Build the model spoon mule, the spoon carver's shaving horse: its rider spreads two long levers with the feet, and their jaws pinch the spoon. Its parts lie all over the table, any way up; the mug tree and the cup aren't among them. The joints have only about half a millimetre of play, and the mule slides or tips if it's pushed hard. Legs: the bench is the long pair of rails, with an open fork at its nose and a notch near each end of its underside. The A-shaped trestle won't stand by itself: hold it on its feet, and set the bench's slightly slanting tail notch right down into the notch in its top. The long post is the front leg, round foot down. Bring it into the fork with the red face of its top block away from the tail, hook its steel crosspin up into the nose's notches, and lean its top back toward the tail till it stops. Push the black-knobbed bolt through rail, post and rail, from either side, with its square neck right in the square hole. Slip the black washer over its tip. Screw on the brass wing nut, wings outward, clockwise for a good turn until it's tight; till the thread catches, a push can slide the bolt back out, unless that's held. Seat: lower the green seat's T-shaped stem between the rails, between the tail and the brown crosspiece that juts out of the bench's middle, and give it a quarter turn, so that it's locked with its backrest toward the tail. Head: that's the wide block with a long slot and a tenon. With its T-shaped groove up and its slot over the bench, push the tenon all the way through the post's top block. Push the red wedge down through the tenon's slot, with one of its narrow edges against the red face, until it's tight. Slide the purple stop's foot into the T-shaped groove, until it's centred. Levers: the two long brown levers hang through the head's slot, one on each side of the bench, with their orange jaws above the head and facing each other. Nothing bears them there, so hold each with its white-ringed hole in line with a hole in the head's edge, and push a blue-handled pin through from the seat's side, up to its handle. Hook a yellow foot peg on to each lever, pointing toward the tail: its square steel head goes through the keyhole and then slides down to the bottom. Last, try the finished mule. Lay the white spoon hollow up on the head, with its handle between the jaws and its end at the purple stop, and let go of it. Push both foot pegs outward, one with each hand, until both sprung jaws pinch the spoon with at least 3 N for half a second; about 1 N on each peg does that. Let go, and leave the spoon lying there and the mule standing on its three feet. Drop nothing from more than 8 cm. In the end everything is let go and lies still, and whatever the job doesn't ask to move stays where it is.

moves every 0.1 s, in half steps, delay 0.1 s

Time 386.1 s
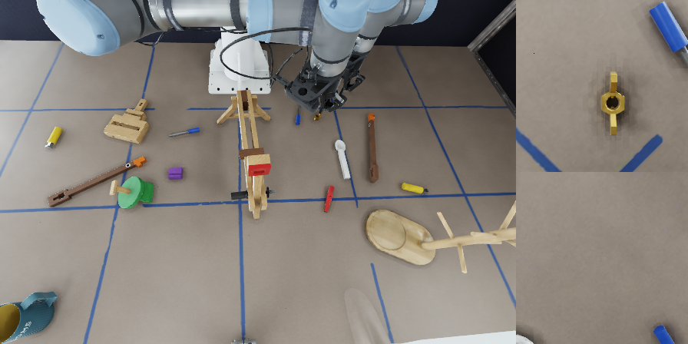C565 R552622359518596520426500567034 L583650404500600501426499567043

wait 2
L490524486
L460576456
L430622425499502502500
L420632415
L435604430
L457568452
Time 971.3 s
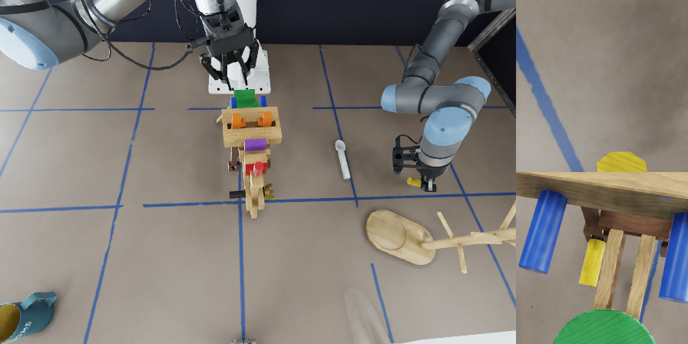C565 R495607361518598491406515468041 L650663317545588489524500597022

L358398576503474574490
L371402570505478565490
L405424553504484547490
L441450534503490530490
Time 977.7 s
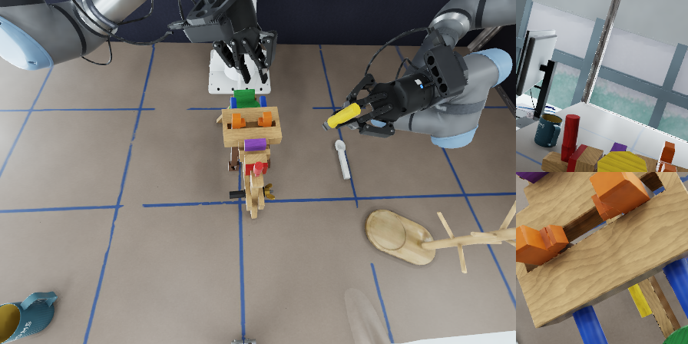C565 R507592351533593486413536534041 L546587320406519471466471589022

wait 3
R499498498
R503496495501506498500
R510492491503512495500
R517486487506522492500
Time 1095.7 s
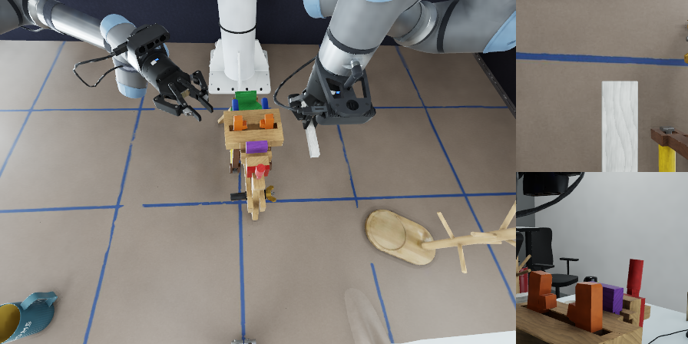C565 R478601332573514433432500426034 L537601329499600507400500492018

L437346525
L451376523502498501490
L467414516
L480448510
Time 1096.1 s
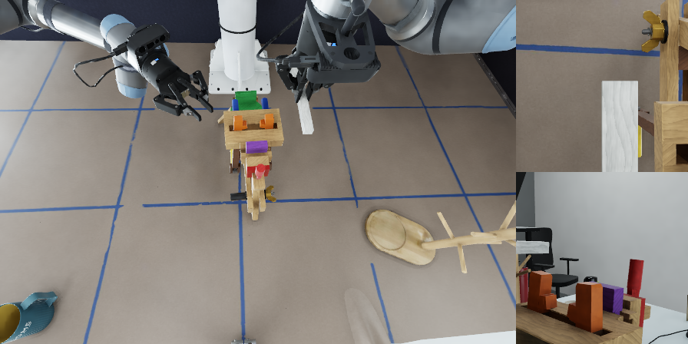C565 R478601333573514433433500426034 L529583332499600508400499491018

L491472505
L496486501
L498492501
L500496500
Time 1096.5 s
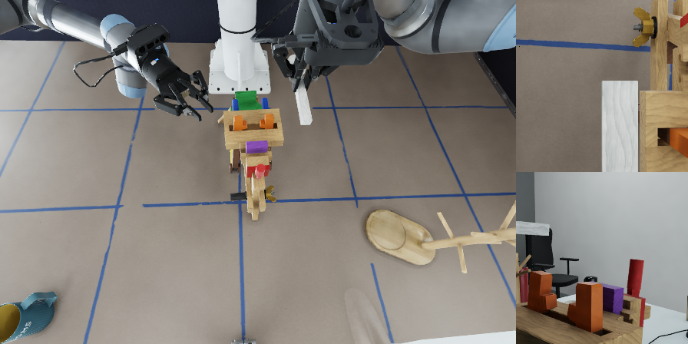C565 R478601333573514433433500426034 L527579333498600508400499491018

hold
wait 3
L455512495
L367532489
L322540490
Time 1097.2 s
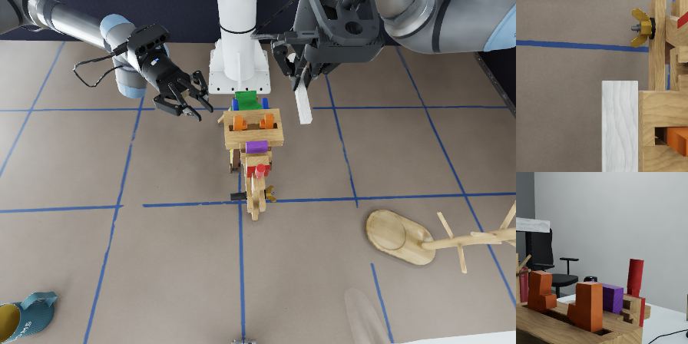C565 R478601332573514433433500426034 L526578332498600508400499491018

L340536495
L384526501
L432516503
L466510504
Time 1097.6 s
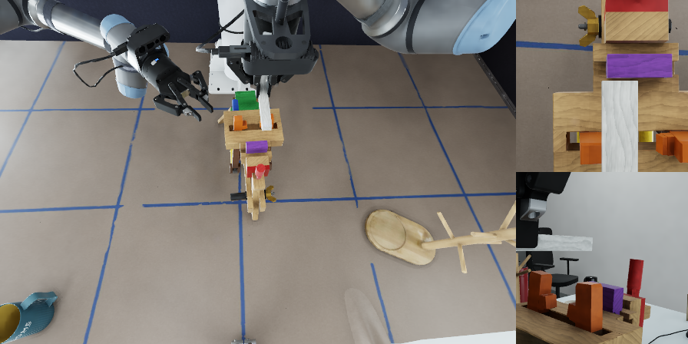C565 R478601332573514433433500426034 L508582331498600508400499490018

L482506503
L490504503
L494502502
hold
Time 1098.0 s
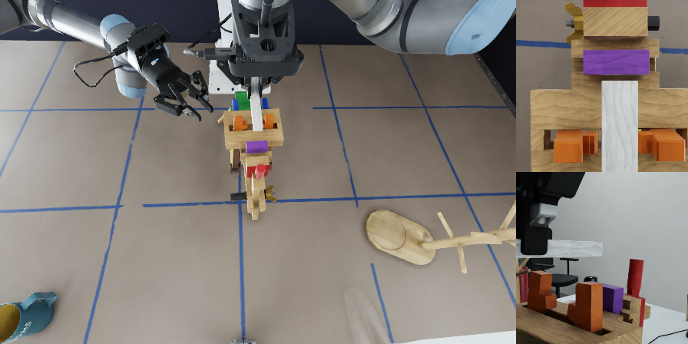C565 R478601332573514433433500426034 L505583331498600508400499490018

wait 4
L502508499
L500514500501498502490
L500522500
L498530501
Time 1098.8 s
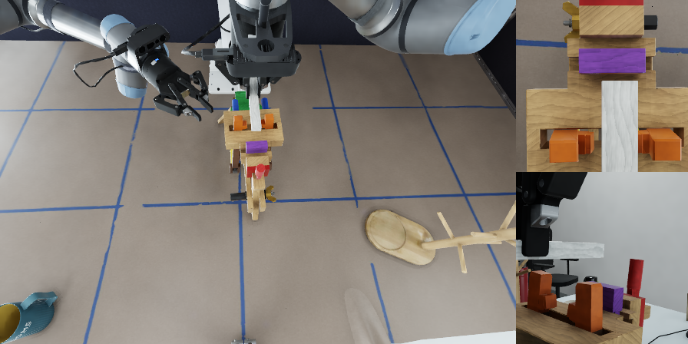C565 R478601332573514433433500426034 L504583331498600508400499490018

L498532501
L500532500
L501530502
L502530501
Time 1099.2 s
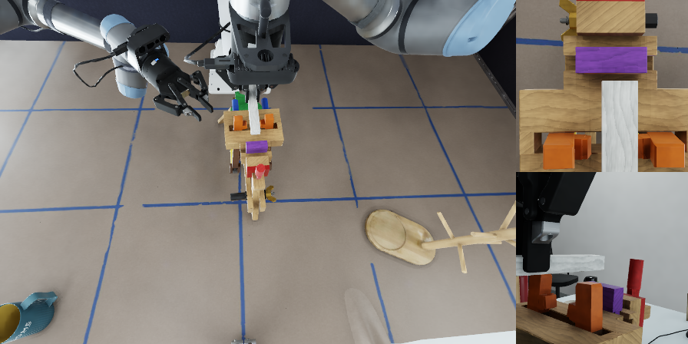C565 R478601332573514433433500426034 L504586332497600508401498490018

L502528501
L502528501
L502522501
L502520501
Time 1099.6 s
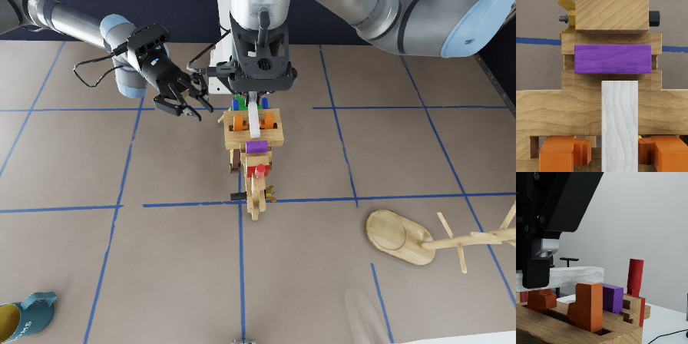C565 R478601332573514433433500426034 L504589332497600508401498490018

L502520501
L502518499
L502518499
L502518499
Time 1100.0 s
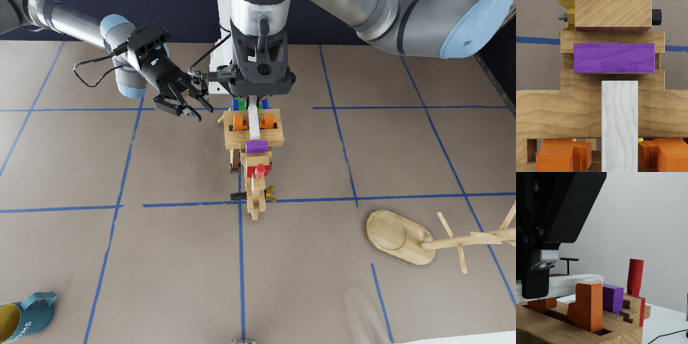C565 R478601332573514433433500426034 L504591332497600508401498490018

L502518501
L502516501
L502516501
L502514499
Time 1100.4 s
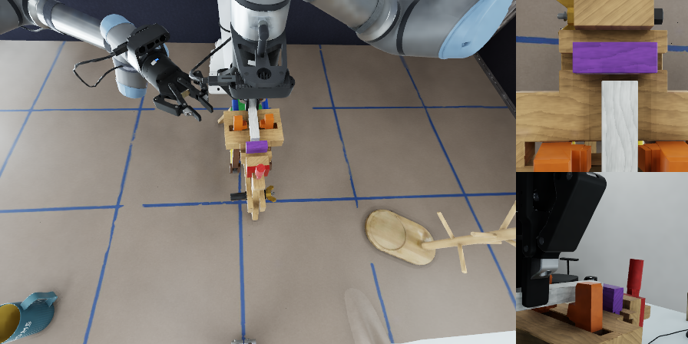C565 R478601332573514433433500426034 L504593332497600508401498490018

L502514499
L502514499
L502512501
L502510501
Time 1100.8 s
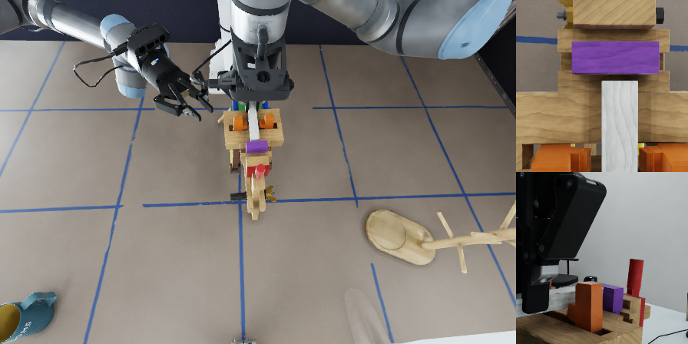C565 R478601332573514433433500426034 L504594332497600508401498490018

L502510499
L502510499
L502512499
L502512499
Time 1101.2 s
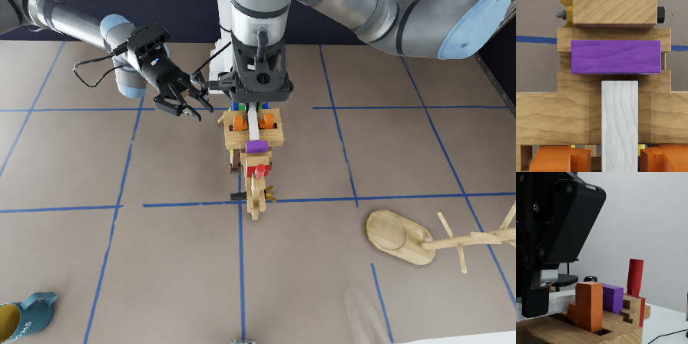C565 R478601332573514433433500426034 L504595332497600508401498490018

L501512498
L503512497
L503510495
L503508497
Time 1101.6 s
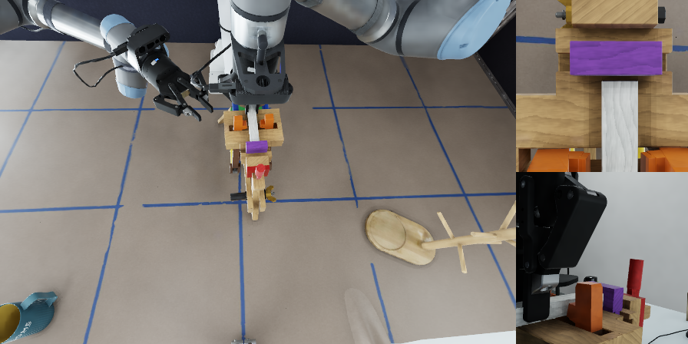C565 R478601332573514433433500426034 L504596332497600508401498490018

L503506497
L501506498
L502504499
L502504499
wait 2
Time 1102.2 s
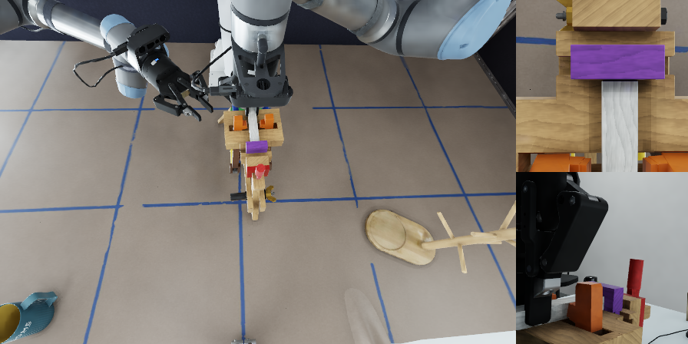C565 R478601332573514433433500426034 L504596331497600508401498490018

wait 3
L500500500501500502514
L500500500501500502512
L500500500501500502512
L500500500501500502512
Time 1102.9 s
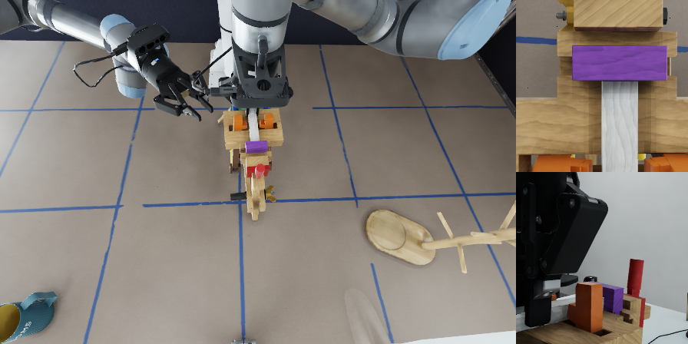C565 R478601332573514433433500426034 L504597331497600509401498490018

L502498499500500500512
hold
hold
hold
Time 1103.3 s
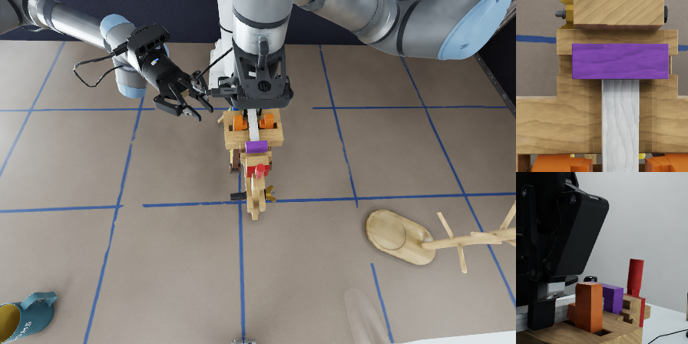C565 R478601332573514433433500426034 L504597332497600509401498490030

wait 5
L498492499
L499486498
L499476498
L501468498
L501462498
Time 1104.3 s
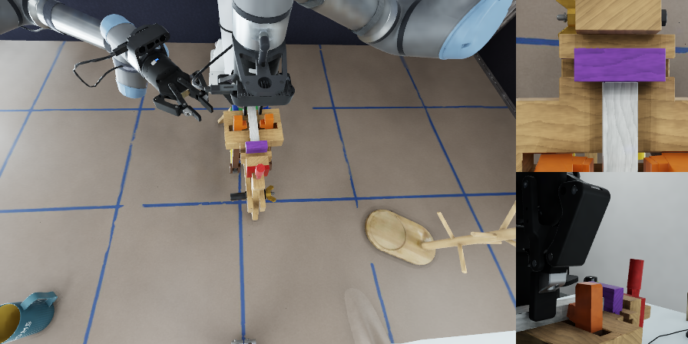C565 R478601332573514433433500426034 L504595331497600509401498490030

L501458498
L501458498
L501458498
L501464498
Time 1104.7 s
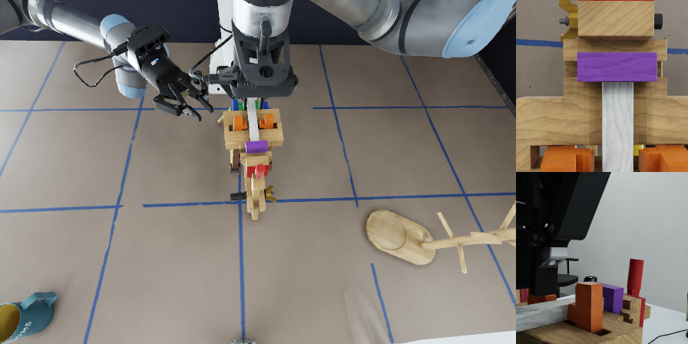C565 R478601332573514433433500426034 L505590331497600509401498490030

L499468498
L500478500
L500486500
L500494500
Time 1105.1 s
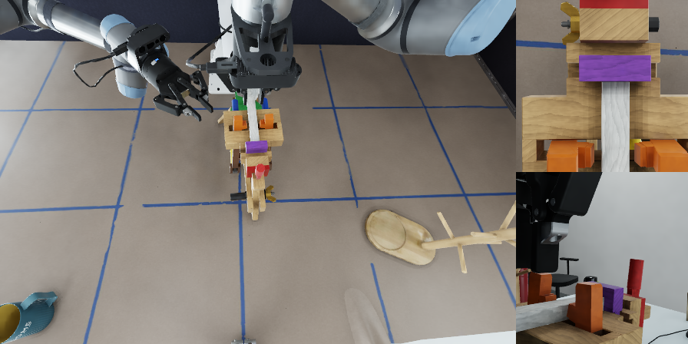C565 R478601332573514433433500426034 L505586330497600509401498490030

hold
hold
hold
hold
L500500500500500500470
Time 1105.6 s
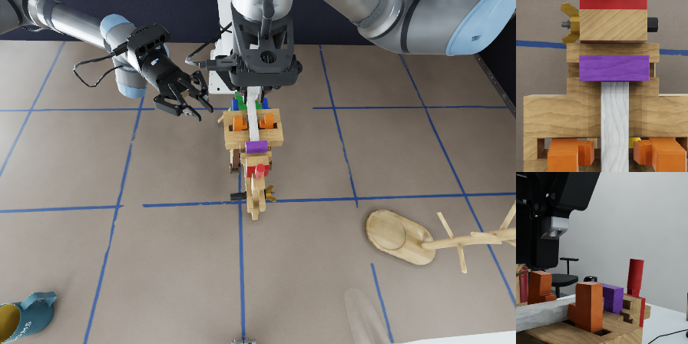C565 R478601332573514433433500426034 L505585330497600509401498490030

L500500500500500500470
L500500500500500500470
hold
L500500500500500500478
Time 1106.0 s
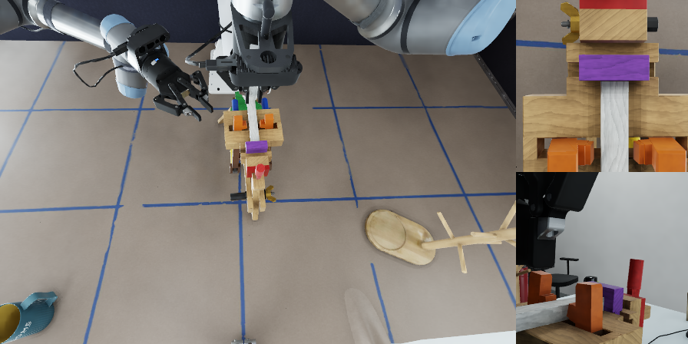C565 R478601332573514433433500426034 L505585330497600509401498490014

L500500500500500500494
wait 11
L499496490501500498500
L499484461507498494500
L497464426513496488500
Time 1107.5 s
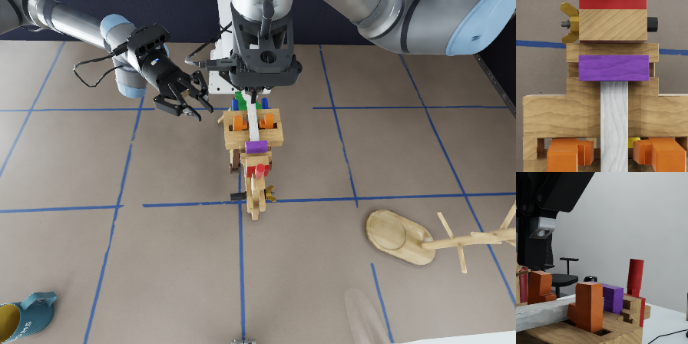C565 R478601332573514433433500426034 L505585330497600509401498490000

L496440395520494482500
L498418380523492481500
L499406385524492482500
L502414408521492487500
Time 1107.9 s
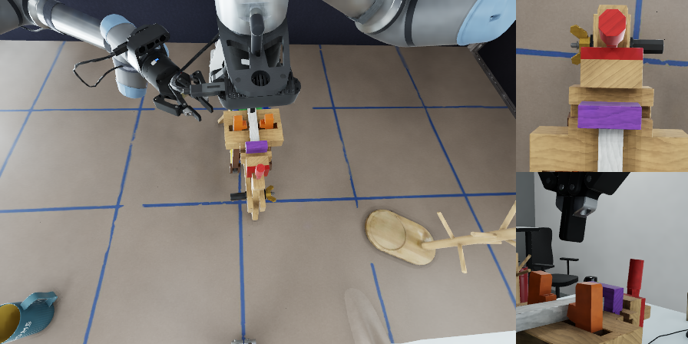C565 R478601332573514433433500426034 L504579319503599516401505488000

L503436439514494492500
L502460464509496495500
L501478481
L500490492
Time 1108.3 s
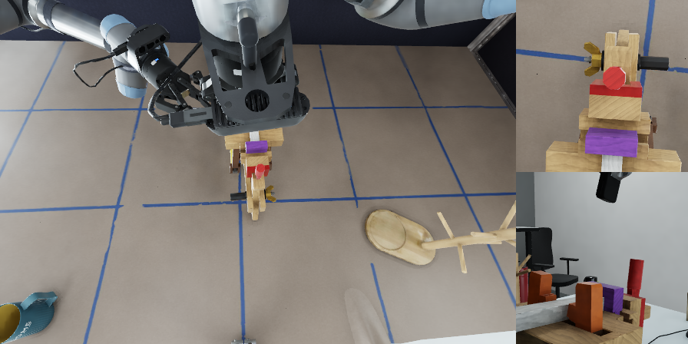C565 R478601332573514433433500426034 L504571310507597523402510486000

L499494496
hold
hold
hold
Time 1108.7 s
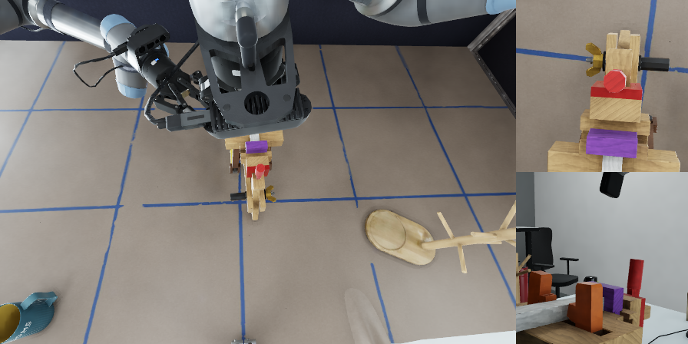C565 R478601332573514433433500426034 L504570309507597523402511486000

hold
L502508493502500499500
L503522474507498496500
L508544450515494494500
L516564428521490492500
L525576417524488491500
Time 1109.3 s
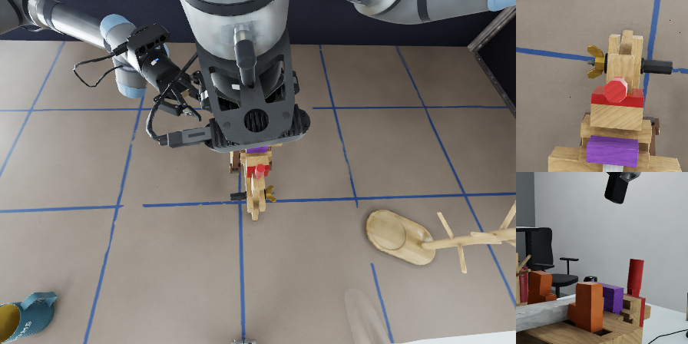C565 R478601332573514433433500426034 L505572307508596526402513485000

L531578422524486491500
L531564436521488492500
L523546460515492494500
L516528476510496497500
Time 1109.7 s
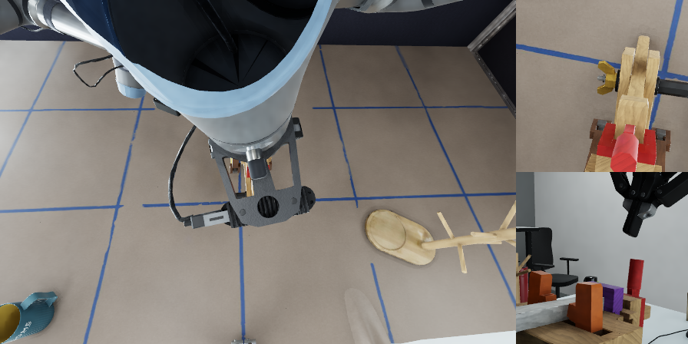C565 R478601332573514433433500426034 L508581297511593536403518481000

L509514487
L505506494
L501502498
hold
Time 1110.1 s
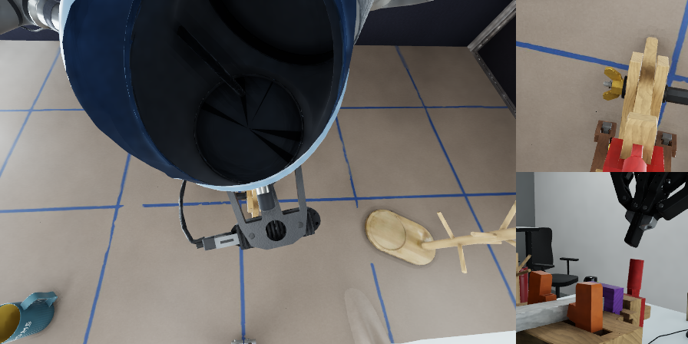C565 R478601332573514433433500426034 L509583295511591539404520481000

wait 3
L500506500
L501514502498504501500
L501518502
L501524504
L502526506
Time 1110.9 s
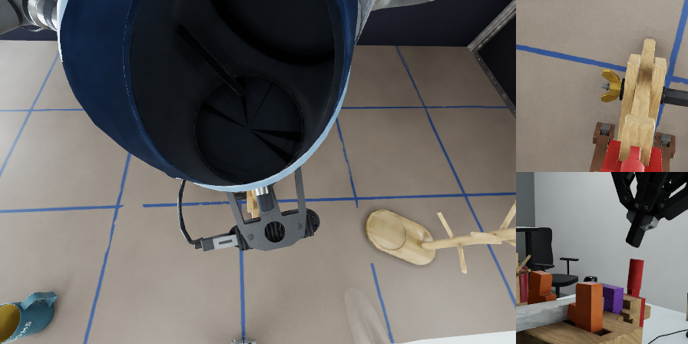C565 R478601332573514433433500426034 L509584295511592538404519481000

L500526506
L500522506
L500520506
L500518506
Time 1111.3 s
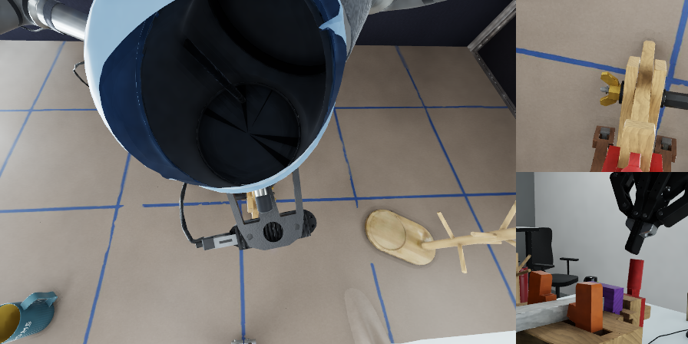C565 R478601332573514433433500426034 L509586295511592538403519482000

L500516506
L502514506
L501512504
L501510504
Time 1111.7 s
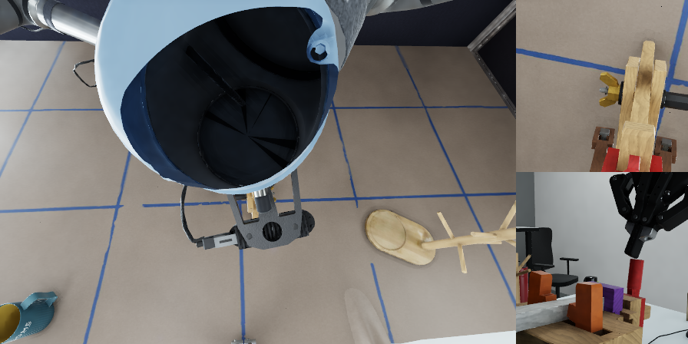C565 R478601332573514433433500426034 L509587295511592538403519482000

L501510504
L501502504
L501494502
L502482501
L502472499
L501460496
L500450492
L499448490
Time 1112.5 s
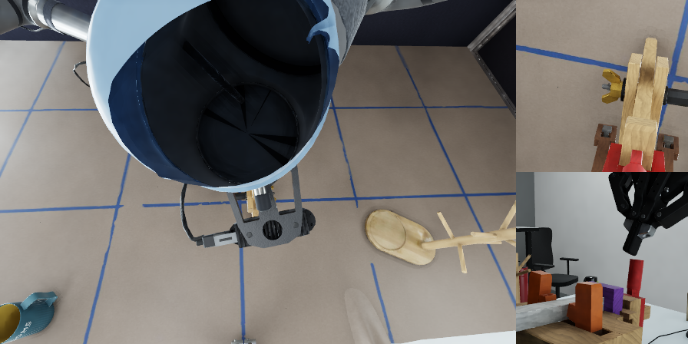C565 R478601332573514433433500426034 L509585296511592539404519482000

L498450492
L498454492
L498460494
L498470494
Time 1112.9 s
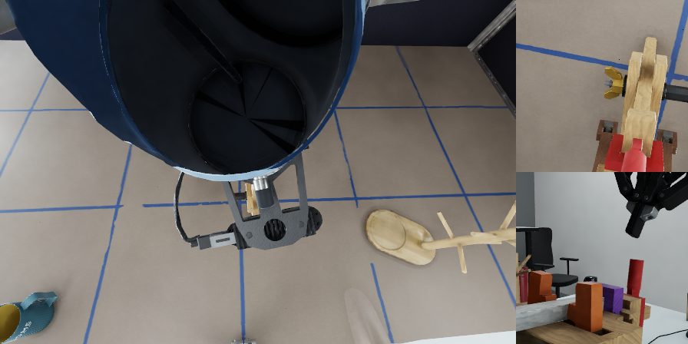C565 R478601332573514433433500426034 L509580295511592539404520482000

L499478496
L499484496
L499488496
L499490498
